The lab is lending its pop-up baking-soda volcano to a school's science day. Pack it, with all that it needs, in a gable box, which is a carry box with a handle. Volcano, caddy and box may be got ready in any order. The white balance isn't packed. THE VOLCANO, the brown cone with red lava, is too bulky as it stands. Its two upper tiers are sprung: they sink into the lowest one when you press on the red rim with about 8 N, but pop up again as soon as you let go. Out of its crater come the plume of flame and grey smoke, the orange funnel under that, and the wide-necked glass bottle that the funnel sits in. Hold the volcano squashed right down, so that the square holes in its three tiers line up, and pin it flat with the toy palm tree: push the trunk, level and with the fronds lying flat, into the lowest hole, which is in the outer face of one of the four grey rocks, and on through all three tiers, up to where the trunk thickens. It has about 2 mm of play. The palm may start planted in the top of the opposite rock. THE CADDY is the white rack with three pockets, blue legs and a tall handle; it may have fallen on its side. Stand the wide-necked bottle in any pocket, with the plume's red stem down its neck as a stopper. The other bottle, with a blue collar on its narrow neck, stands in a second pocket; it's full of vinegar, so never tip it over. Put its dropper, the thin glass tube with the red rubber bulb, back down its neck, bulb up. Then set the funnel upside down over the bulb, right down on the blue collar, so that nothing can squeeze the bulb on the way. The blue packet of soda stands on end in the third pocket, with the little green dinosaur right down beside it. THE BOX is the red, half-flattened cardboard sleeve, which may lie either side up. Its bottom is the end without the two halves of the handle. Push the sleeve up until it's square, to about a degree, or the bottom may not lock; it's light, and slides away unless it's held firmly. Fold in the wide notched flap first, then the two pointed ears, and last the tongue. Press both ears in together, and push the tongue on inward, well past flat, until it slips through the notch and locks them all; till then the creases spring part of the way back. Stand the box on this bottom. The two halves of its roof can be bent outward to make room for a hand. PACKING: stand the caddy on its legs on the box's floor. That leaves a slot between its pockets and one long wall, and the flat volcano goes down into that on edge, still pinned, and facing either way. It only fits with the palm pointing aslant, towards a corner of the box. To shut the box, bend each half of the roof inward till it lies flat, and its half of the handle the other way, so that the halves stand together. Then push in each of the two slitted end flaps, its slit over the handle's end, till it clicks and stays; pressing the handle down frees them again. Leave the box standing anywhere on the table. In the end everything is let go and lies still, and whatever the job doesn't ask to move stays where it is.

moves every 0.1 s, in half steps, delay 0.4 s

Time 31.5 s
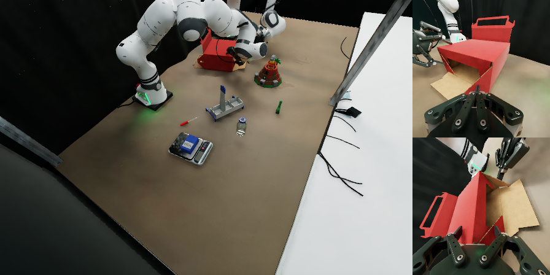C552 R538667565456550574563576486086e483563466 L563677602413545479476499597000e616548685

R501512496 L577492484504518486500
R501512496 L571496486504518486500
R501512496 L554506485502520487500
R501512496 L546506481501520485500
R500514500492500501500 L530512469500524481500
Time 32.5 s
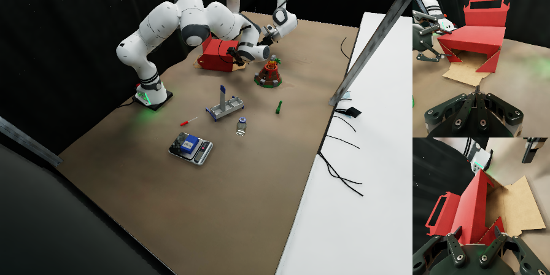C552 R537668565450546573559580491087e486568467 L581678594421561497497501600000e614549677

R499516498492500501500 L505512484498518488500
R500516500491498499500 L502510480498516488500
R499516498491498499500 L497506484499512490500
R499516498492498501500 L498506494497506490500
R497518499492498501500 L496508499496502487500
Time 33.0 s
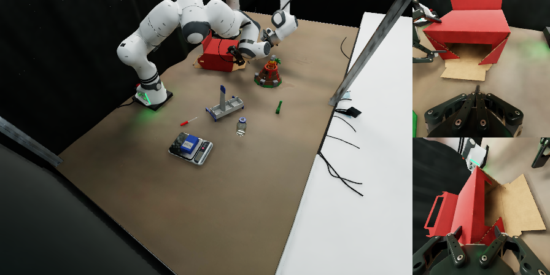C552 R538668567449550570558580484087e486567470 L582683587434574514521500598000e610552666

R497518499492500501500 L487506500495500485500
R497518499492500501500 L485504500495500485500
R497516497494498500500 L494502500498498492500
R498516494
R498516494 L504498499
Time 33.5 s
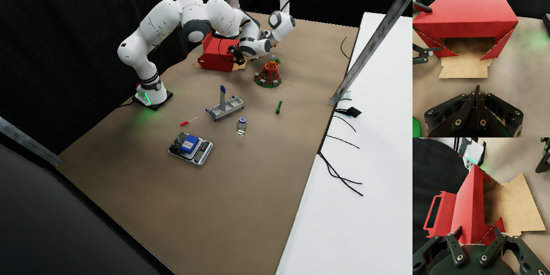C552 R538668568448553567557580481087e486567473 L581685584443581517528500596000e607551662

R498516494 L501496497
R498516494 L499496498
R498516494
R498516494
R498516494
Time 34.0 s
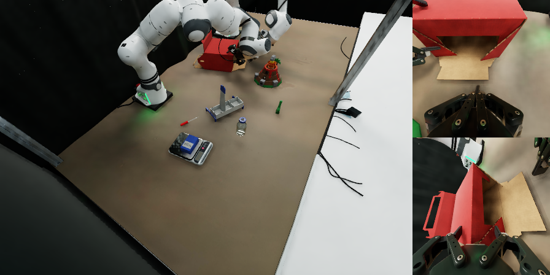C552 R538669569448554566556580479087e486567474 L580686584448584516528499596000e604549662

R498516494
R498516494
R498516494 L492504502496502489500
R498516494 L484510503492502475500
R498516494 L475508506496500480500
R498516494 L473502507
R498516494 L490492503503500510500
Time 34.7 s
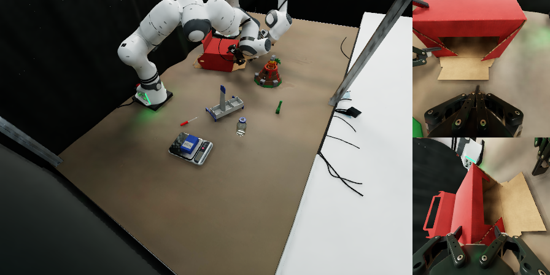C552 R538669569448554566556580479087e486567474 L580686584448584515528500596000e604548662

R500516494 L490486503503500516500
R500516494 L486480502507500527500
R500516494 L482486504509500533500
R500516494 L480490502512500538500
R502514493 L481492500512500536500
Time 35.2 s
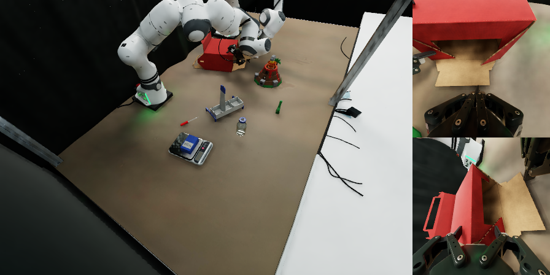C552 R538669569447554566556580480087e486567474 L575685585453587514528499596000e600545662

R502514493 L478492497509490533500
R502514493 L482494497505480530500
R502514493 L482494504503476530500
R502514493 L482494502505476530500
R502514493 L484496497504480518500
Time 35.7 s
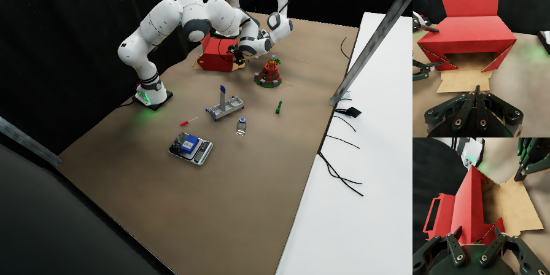C552 R537669569447554566556580480087e486567474 L571682587432570521528499596000e609553662

R502514493 L486496496500486506500
R502514493 L488490495499490498500
R502514493 L491492497499490498500
R503514489501500496500 L494496496500490500500
R502512487506500494500 L495500497500492500500
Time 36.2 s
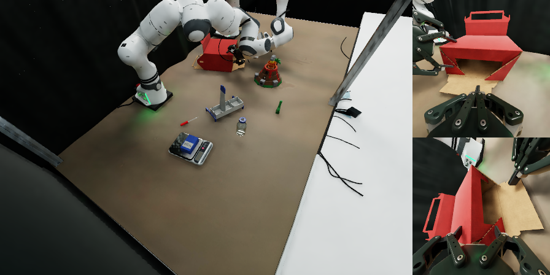C552 R537669569447554566556580480087e486567474 L566680587413549507508500600000e618562667

R501510483509500495500 L495500497
R502510480509500495500 L492498496501496497500
R503510482507500496500 L494498496
R503510484506502494500 L495498497500496500500
R503510484508502493500 L494498496500494500500
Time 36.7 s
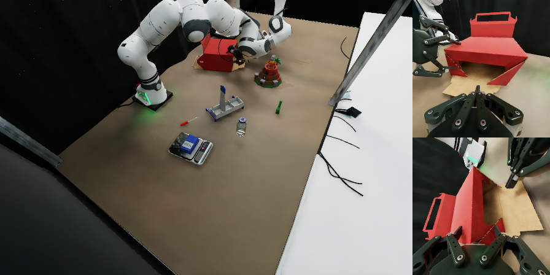C552 R537669569448553567557580482087e486567473 L565678586413549500500500600000e617559670

R503510484508500493500 L495500497500494500500
R506510486501504491500 L495500497
R507510489492508488500 L494498496500496500500
R509510489489510485500 L497498497
R509510489489510485500
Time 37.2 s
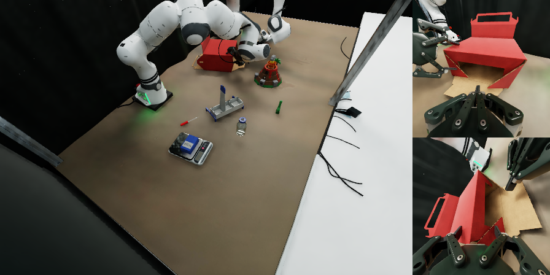C552 R537668566450547573560580490087e486567468 L563677585413550497496499600000e617557670

R507510489491510486500
R507510489491510486500
R507508489489510487500
R505508490489510487500
R505508490489512487500
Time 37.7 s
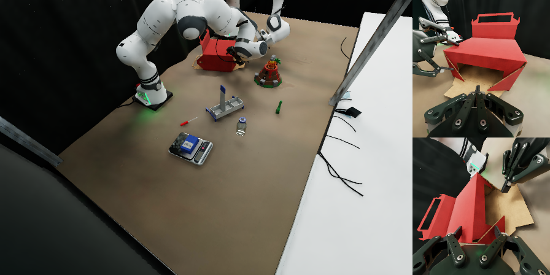C552 R538667564459554573566574483087e482560467 L562677584413549495494499600000e617557671

R505508488487512487500
R505508488488510489500
R503508489488510489500
R503508489489512491500
R503508489487512492500
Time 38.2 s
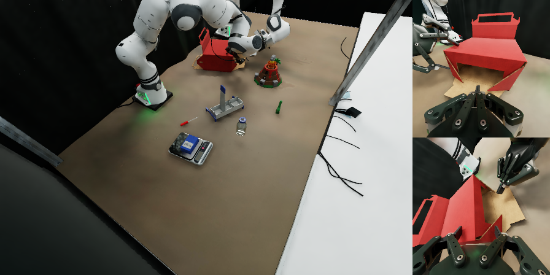C552 R539666563471563572571565471087e477552467 L562677584413549495494500600000e617557671

R503508489487510492500
R501508489487510492500
R501508489487512494500
R501508489487512494500
R501508491490510495500
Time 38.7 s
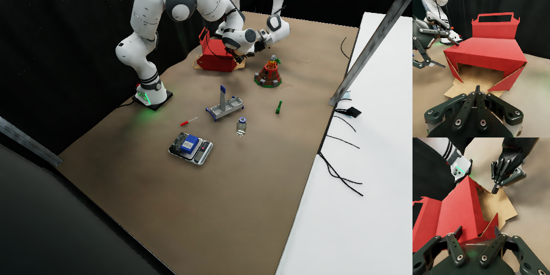C552 R540666561482570569572557460087e472545469 L562677584413550495494500600000e617557671

R501510491490510495500
R499510490491510497500
R499508490489510497500
R498508488489508497500
R498508488488508495500
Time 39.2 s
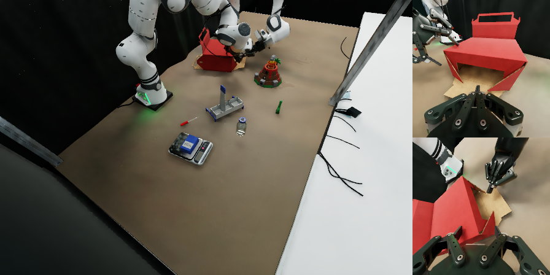C552 R540665560491577563570550449087e468540473 L562677584413550495494499600000e617557671

R499510490492506496500
R499510492
R498512494
R498512494
R498512494
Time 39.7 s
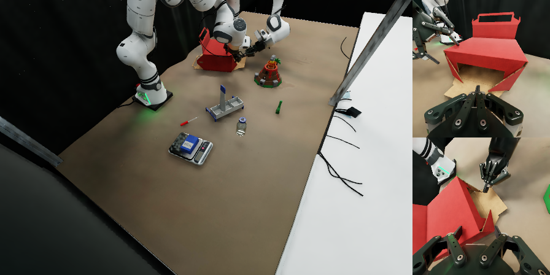C552 R540665559499582557567543439087e464536477 L562677584413550495494499600000e617557671

R498512494
R498512494
R498512494
R498512494505494503500
R496512495508490504500
R494514494512486505500
R494512494509488503500
R493514498509488503500
R493514498509488503500
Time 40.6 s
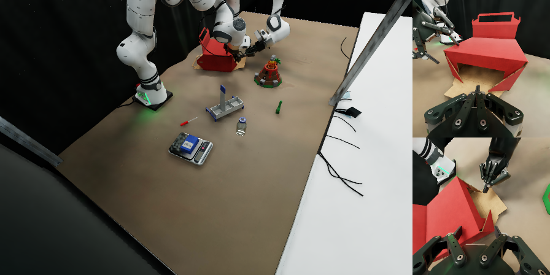C552 R540665559497581558567544441087e464536477 L562677584413550495494499600000e617557671

R494514500510488505500
R491514499508486506500
R492514501508486506500
R492516501509488508500
R492516502507488508500 L525504498500506487500
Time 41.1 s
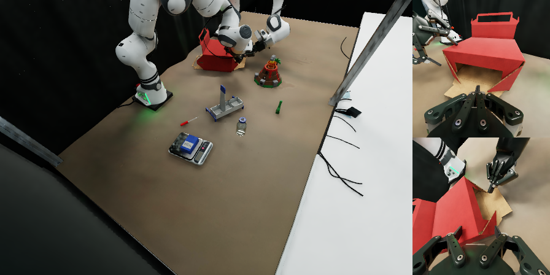C552 R540666559488574566571553453087e469541471 L562677584413550495494499600000e617557671

R493516504505488509500 L550506499501514477500
R493516504503488510500 L558504498501518470500
R494518506502488512500 L549504501500518473500
R495516504501492508500 L524508503500508485500
R495516504500492506500 L516512503498508482500
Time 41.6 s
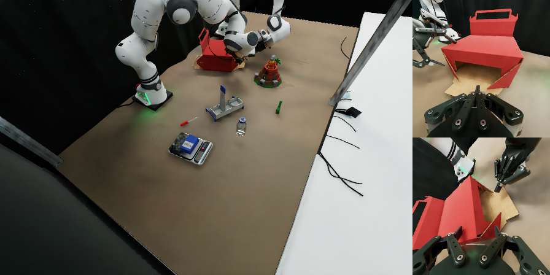C552 R539666561477567571571561466086e474548467 L566678584416554497497500600000e616556670

R495518504501492508500 L518518505495512472500
R494518506500490513500 L516518503496516461500
R496518508497492511500 L510516505497516463500
R497518505495492510500 L509522508495514464500
R497518505495494510500 L511522507494514468500
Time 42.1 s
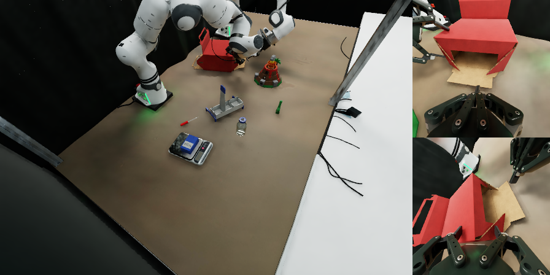C552 R539667562466562571568568473087e478554468 L575680584430571506510501600000e609550667

R497518503498496507500 L504512507496508480500
R498518501497496505500 L499508504498502488500
R496518501496494506500 L499512504498500492500
R498518501496494506500 L497510505498500494500
R499518503496494506500 L492506502498498494500
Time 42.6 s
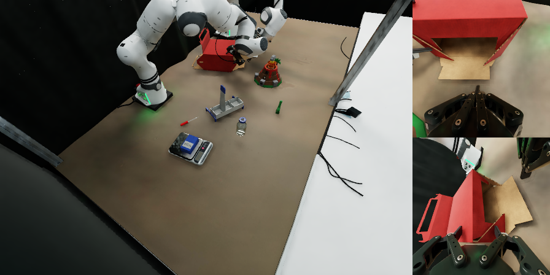C552 R538668565456557569562575477087e483560470 L578685585456589511524500597000e599542664

R496518501496494508500 L495506504498498492500
R498518501496496506500 L493506504498500492500
R499518498 L497504503
R498516494
R498516494 L505500503
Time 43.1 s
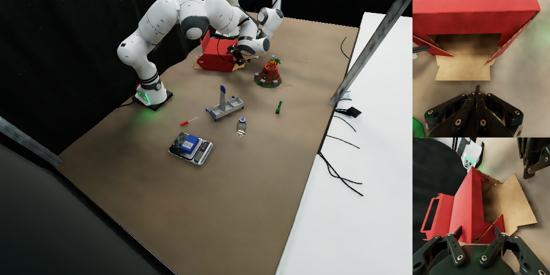C552 R537668566450555567558579479087e485564472 L577687585461592510524500597000e596541663

R498516494
R498516494
R498516494
R498516494
R498516494
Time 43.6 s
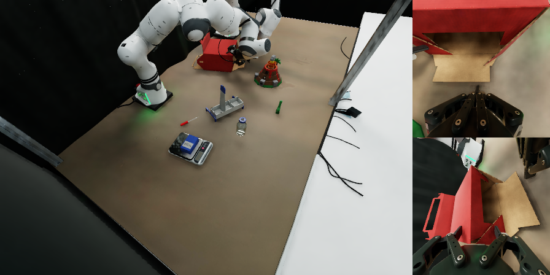C552 R537669567448554566556580479087e486566473 L576688586464593509524500597000e595540662

R498516494
R498516494
R498516494 L504476505501500504500
R498516494 L508454512502500506500
R498516494 L501450523502500506500
R498516494 L484466528502500506500
R498516494 L459492534502500506500
R498516494 L455500536502500506500
R498516494 L455500531
R498516494 L457498524499498503500
R498516494 L460498513
